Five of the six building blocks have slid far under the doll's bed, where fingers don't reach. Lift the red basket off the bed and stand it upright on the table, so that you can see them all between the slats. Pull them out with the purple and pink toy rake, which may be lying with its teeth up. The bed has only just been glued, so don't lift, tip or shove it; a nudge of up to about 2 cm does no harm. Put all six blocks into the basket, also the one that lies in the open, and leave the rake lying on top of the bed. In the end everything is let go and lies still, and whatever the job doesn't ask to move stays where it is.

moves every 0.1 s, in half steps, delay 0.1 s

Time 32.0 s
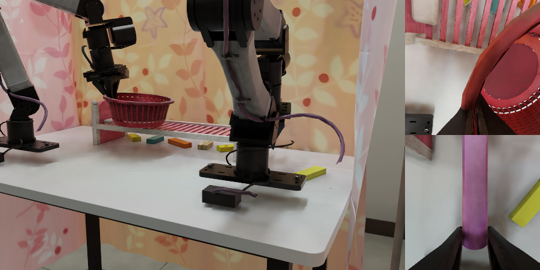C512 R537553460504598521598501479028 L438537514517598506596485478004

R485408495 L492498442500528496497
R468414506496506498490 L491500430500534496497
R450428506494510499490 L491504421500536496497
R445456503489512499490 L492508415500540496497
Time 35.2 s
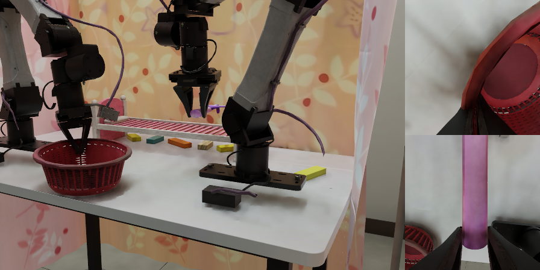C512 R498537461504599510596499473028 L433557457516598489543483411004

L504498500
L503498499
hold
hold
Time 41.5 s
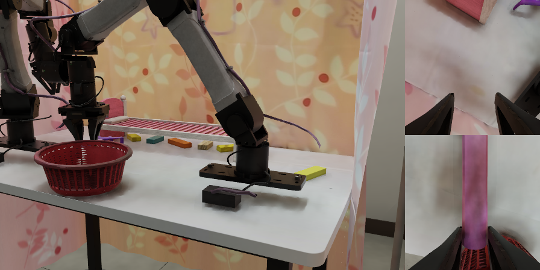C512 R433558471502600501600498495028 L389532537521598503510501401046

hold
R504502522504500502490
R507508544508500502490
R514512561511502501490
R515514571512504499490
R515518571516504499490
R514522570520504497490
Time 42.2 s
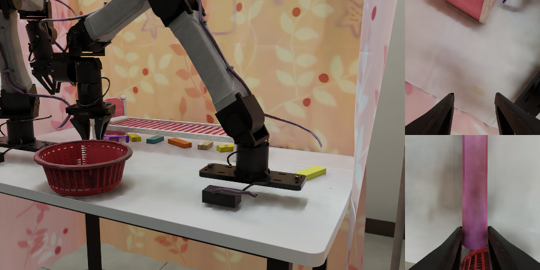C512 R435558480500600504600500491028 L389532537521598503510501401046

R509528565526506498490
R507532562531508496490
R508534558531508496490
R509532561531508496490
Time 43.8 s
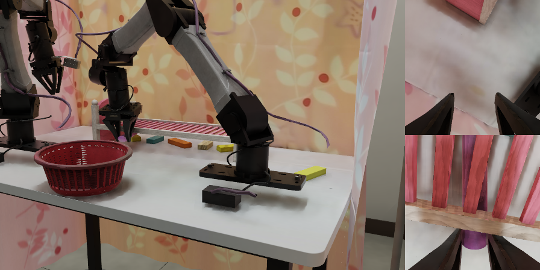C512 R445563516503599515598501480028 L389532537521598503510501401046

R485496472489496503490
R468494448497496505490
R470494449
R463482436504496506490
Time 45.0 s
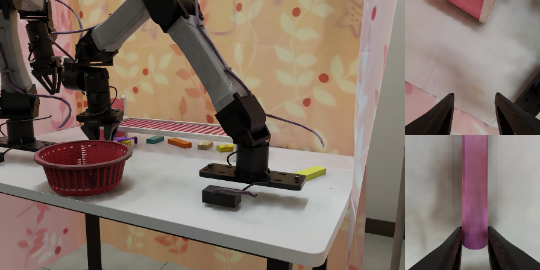C512 R437564485502600506600498491028 L389532537521598503510501401046

R483466437494500504490
R480468429494500504490
R477470421495502502490
R478472419495502502490
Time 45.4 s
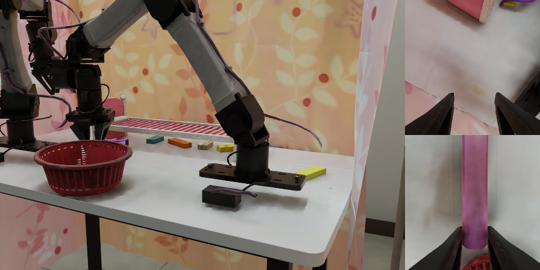C512 R433562475501600503600499494028 L389532537521598503510501401046

R480474425
R485476481501510503490
R491480536505518503490
R491480565508520502490
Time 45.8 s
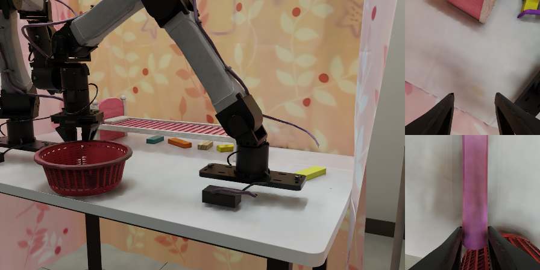C512 R430561467501600502600499494028 L389532537521598503510501401046

R493488584509524500490
R500506583507522495490
R507518573506516492490
R509518570507510490490
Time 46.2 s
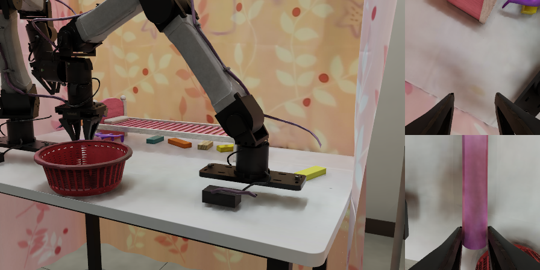C512 R428559479499600504599502483028 L389532537521598503510501401046

R510512573509508491490
R509510579512506495490
R515508575510504494490
R520510571510504494490
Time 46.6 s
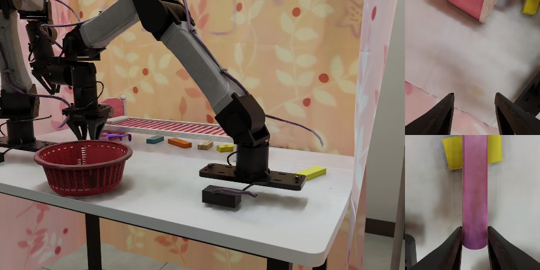C512 R430561490501600507598501478028 L389532537521598503510501401046

R519508573508502493490
R522508576508502493490
R523506583505504494490
R529506584504504493490
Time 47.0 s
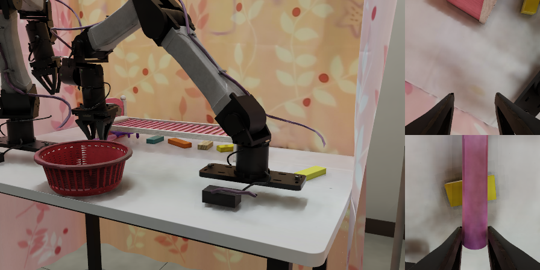C512 R432562501501600509597501475028 L389532537521598503510501401046

R532506582504504493490
R534508578503504490490
R531508572502504492490
R525508569504504493490
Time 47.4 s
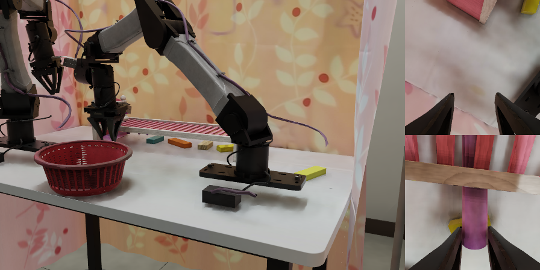C512 R436563514502599510596501471028 L389532537521598503510501401046

R533502541505514498490
R540494518510524503490
R529492474504522505490
R504472453506518510490
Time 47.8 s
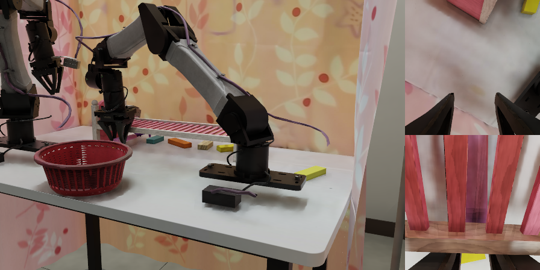C512 R443567516506599508593498465028 L389532537521598503510501401046

R484464465507512513490
R466466456505508512490
R456468446503506511490
R459470432500506509490
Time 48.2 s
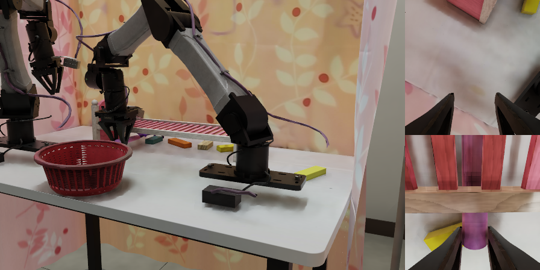C512 R442565507505600508592499461028 L389532537521598503510501401046

R458468425498504508490
R463462423495506509490
R470460422492506507490
R467446432490506511490
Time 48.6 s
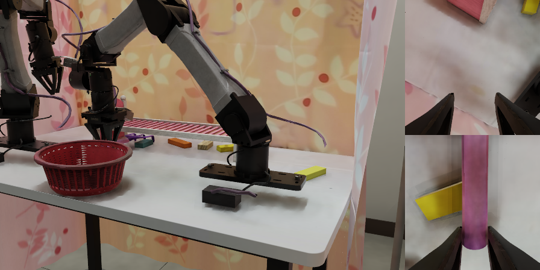C512 R437564494503600504592499462028 L389532537521598503510501401046

R462434442488504514490
R470428440481504515490
R475424435474502516490
R478424437472502515490
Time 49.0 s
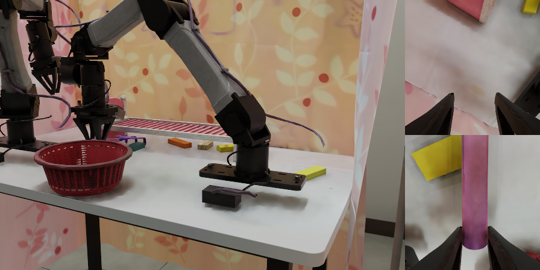C512 R432559485498600495592500462028 L389532537521598503510501401046

R479426440473502513490
R472432436478504513490
R471438434480504512490
R474444442486504511490
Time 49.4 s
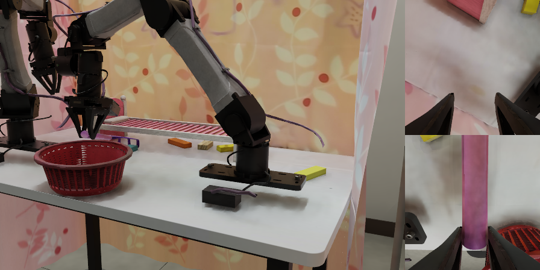C512 R429553477494598484592499462028 L389532537521598503510501401046

R479448449488504510490
R483452458492504507490
R488454462495504506490
R490458470495504504490
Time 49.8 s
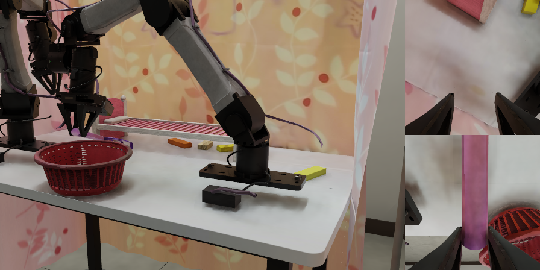C512 R427550471492597478592499462028 L389532537521598503510501401046

R496464487499502502490
R502468501
R503470511502502501490
R506476514504502500490
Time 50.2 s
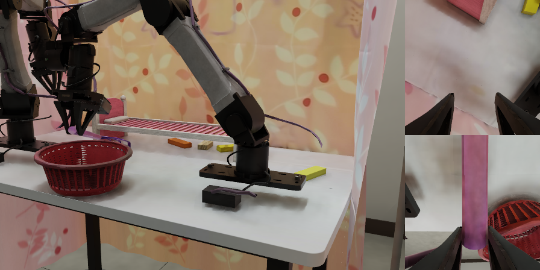C512 R426549469492597478592498462028 L389532537521598503510501401046

R507478517
R509482518
R508482515
R505482512
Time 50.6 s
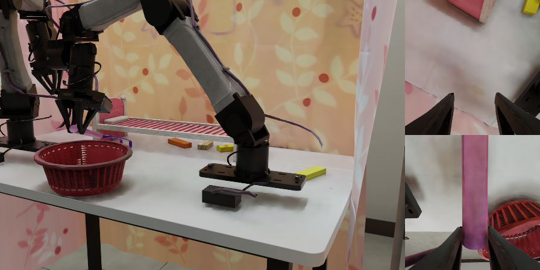C512 R427548470492597478592498461028 L389532537521598503510501401046

R503482508
R504482506
R504482506
R502484505
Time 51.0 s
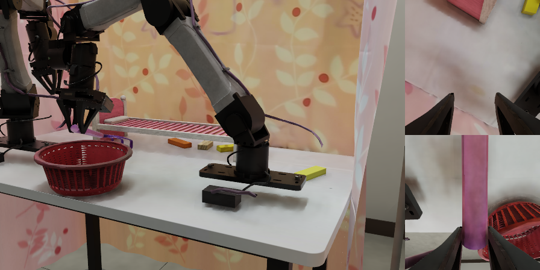C512 R427548471493597478592498461028 L389532537521598503510501401046

R500484504
R501488503
R499490502
R500492500
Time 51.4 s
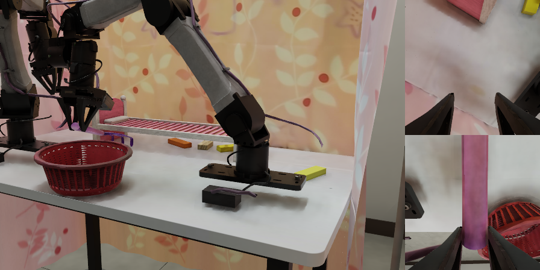C512 R427547471493597479592498461028 L389532537521598503510501401046

R499494502
hold
hold
hold
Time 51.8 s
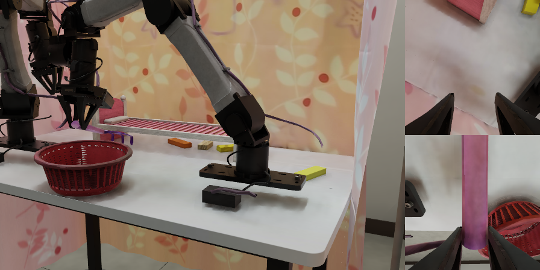C512 R427546471492597479592499461028 L389532537521598503510501401046

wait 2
R509524518502500496490
R518546534505498494490
R523558543506498492490
R529572553510498489490
R530578560515498488490
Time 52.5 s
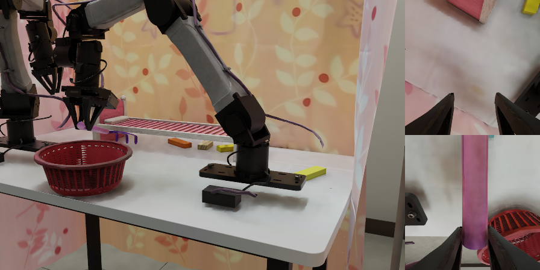C512 R430548477493598483592500460028 L389532537521598503510501401046

R529584557521498486490
R528588555524500483490
R527588552524500483490
R526584554524500483490
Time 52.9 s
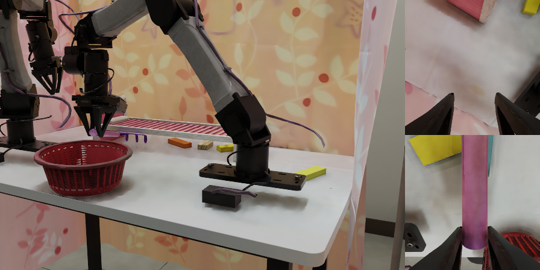C512 R435555485498600493592500460028 L389532537521598503510501401046

R532580561522498484490
R536578566517498484490
R532562579515496488490
R525548587513496491490
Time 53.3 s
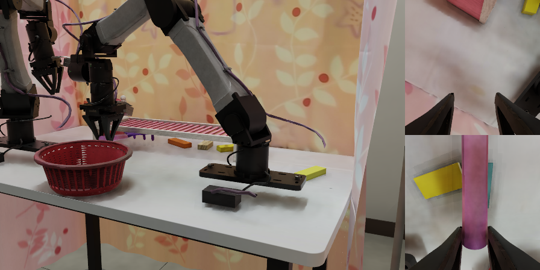C512 R439560495502600503592500460028 L389532537521598503510501401046

R514538565510496494490
R517538563507496495490
R528546559504496493490
R532550566505496491490
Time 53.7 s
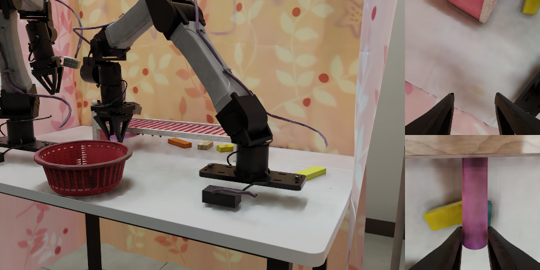C512 R443561505502600507592500461028 L389532537521598503510501401046

R532550573505498491490
R542540542505498496490
R549530505505498498490
R566528476
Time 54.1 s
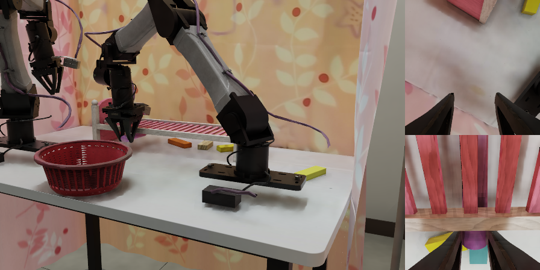C512 R450566512505600508591499460028 L389532537521598503510501401046

R569510470506498501490
R563502474506498505490
R565506477506500505490
R529510461502500505490
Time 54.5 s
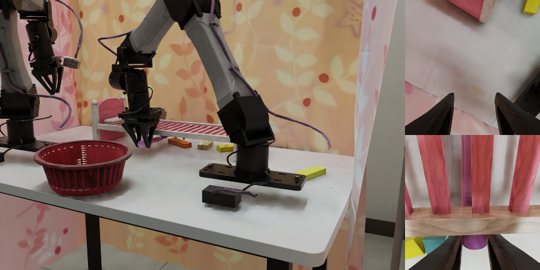C512 R464565505506600508592497460028 L389532537521598503510501401046

R494510441497500505490
R470508440495500506490
R465506424490502506490
R471504416487506503490
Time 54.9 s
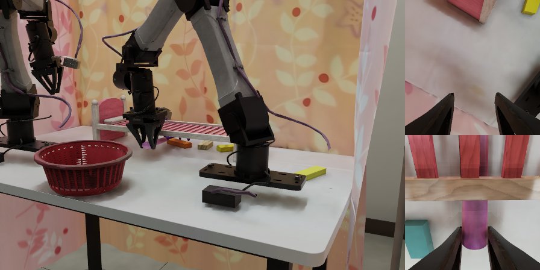C512 R463564497505600506592498462028 L389532537521598503510501401046

R485506432488508501490
R485502427487508500490
R485500420484508501490
R478486415479506505490
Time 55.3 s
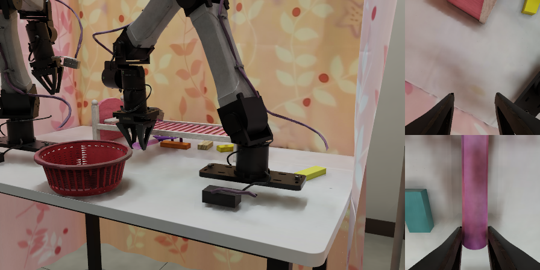C512 R459562488503600503592498461028 L389532537521598503510501401046

R468472414476504508490
R473462421468504510490
R479456426463502510490
R486454444462504512490
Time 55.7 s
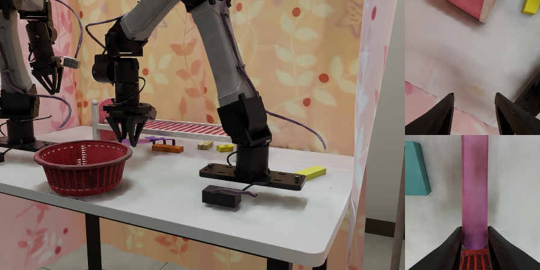C512 R454556478498600492592499462028 L389532537521598503510501401046

R492454453462504512490
R485458441463504510490
R476462425466502510490
R474470424470502507490
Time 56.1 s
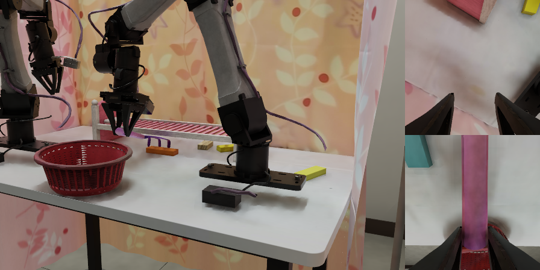C512 R452549472491597478592499460028 L389532537521598503510501401046

R472476423474502507490
R470478431479502505490
R496498473493502501490
R521514511504502497490
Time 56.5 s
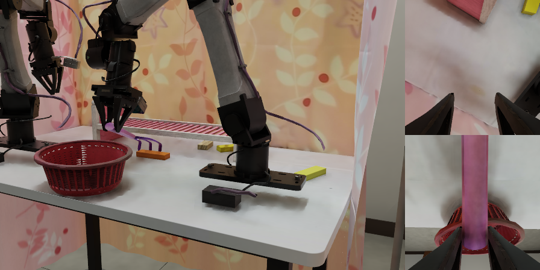C512 R448545463489595471593500463028 L389532537521598503510501401046

R540528541510502494490
R553544559519502489490
R552552565527500487490
R535544545522496491490
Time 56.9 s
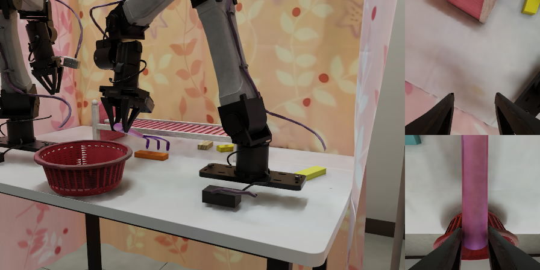C512 R455549471492597477592498460028 L389532537521598503510501401046

R526542538525500490490 L517498489500502500500
R520546535529504492490 L537498476500506500500
R526556540532504490490 L557500459500506500500
R530560547533504488490 L568506447500506500500
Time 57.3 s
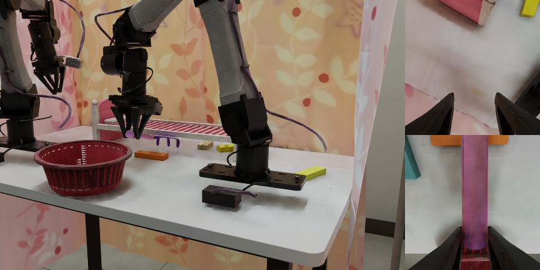C512 R460554475497599489592499460028 L394531536521598503506502400046

R533564555530500486490 L568518441497502501500
R537568559525496486490 L567524444497498501500
R535556576520496488490 L561534450497496501500
R532546586516494490490 L560536457497494501500
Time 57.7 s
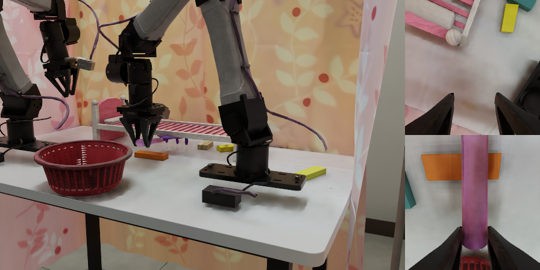C512 R465560483501600502592500460028 L406534526521598500498500400046

R533542589511494492490 L558542460500492500500
R531536590510494494490 L561544464503492499500
R526534585510494494490 L560548466503492499500
R526536576508494493490 L562548471504492497500
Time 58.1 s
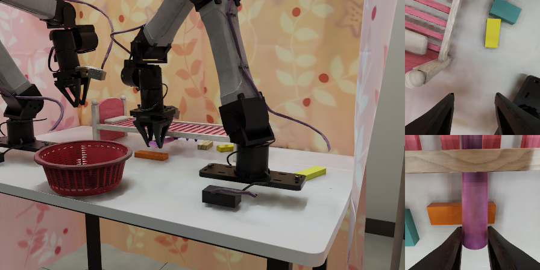C512 R471563497504600507591499460028 L416541517520598497493498400046

R540532536506496496490 L563548474504492497500
R555526499504496497490 L565552475504492497500
R569524470 L560552479504492497500
R571514462 L554550483506492496500
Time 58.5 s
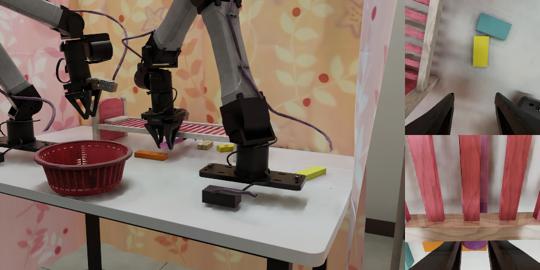C512 R480566498506600507592497460028 L425548510519598496490497400046

R533506454502500501490 L543544491507490495500
R500506439496502503490 L536538496507492495500
R478510437492502503490 L527530500505492496500
R471510425490504502490 L522532500505494496500
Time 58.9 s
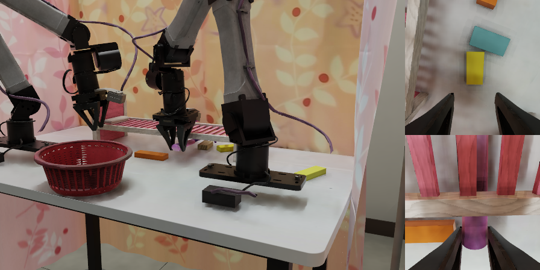C512 R483564491505600507592498461028 L430554508519598497492499400046

R474510415488508501490 L519534498504496497500
R475506404487508500490 L515536497
R476502402484510501490 L514532498
R473492412482508504490 L511528501
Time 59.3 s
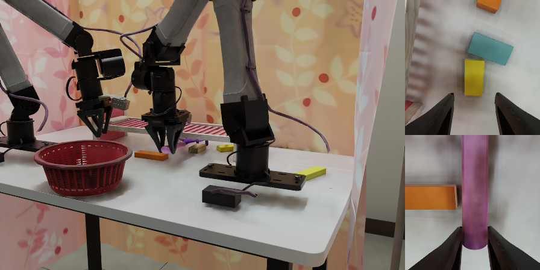C512 R478563479503600504593499462028 L432558507519598497493498400046

R471482420479508505490 L508526502
R475474422474506507490 L505526503
R479468422467506508490 L504524502
R480464429466506510490 L502522501
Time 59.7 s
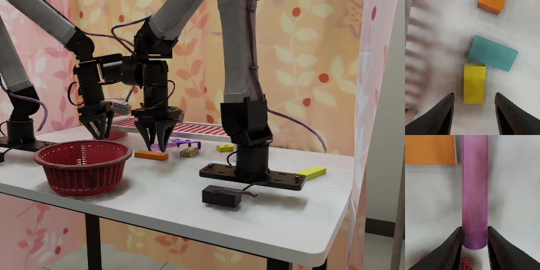C512 R473558469499600495593499462028 L433561507520598497494499400046

R481462432466504510490 L502520501
R475466426467504508490 L502516501
R472472423470506507490 L500514500
R476482434476506503490 L498512499
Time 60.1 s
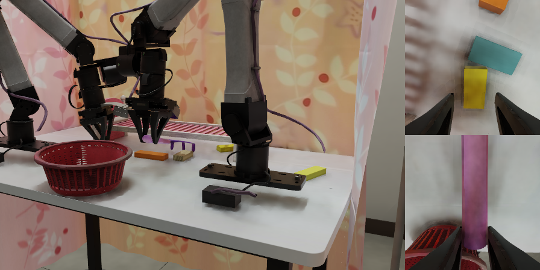C512 R469551461493598484592500462028 L433563507521598498494499400046

R484488440481506502490 L498512499
R489490447485506499490 L496510500
R490492450486506497490 L496510500
R493498461488506496490 L496508500
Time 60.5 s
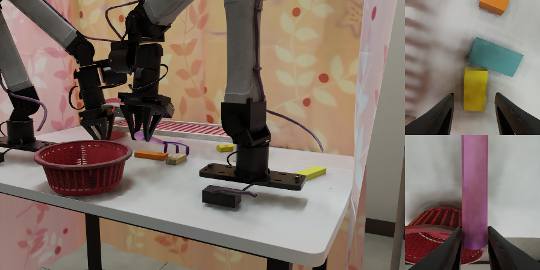C512 R467549454492597478592499462028 L433563507520598498494500400046

R498498481493506496490 L500504500
R500494496496504498490
R501492503499502497490
R499490506501502498490
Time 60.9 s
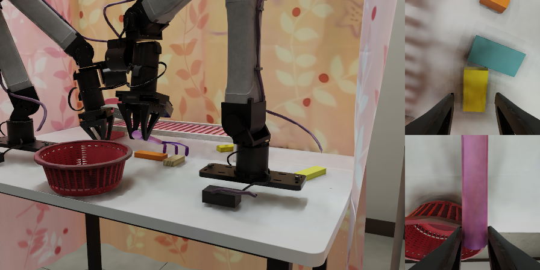C512 R466547452492597477592499461028 L433564507520598499494500400046

R503492508502502496490
R506494510504500497490
R507498508
R504502505
